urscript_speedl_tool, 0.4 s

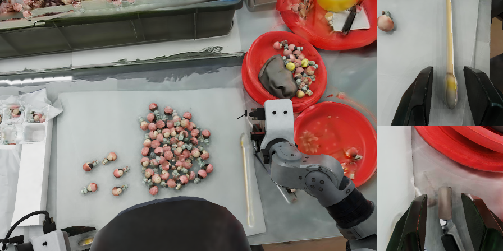R 163 659 202, -1 75 66, 100 0 2, 32. L -187 660 -25, 78 58 23, 28 0 -96, 29. Camera 675, 0 95 30, 100 0 0

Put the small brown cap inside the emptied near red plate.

speedl(in_tool([-0.004, -0.001, 0.005, 0.00, 0.00, 0.00]), a=5) # right
rq_move(154) # right
speedl(in_tool([0.000, 0.000, 0.000, 0.00, 0.00, 0.00]), a=5) # left
rq_move(160) # left
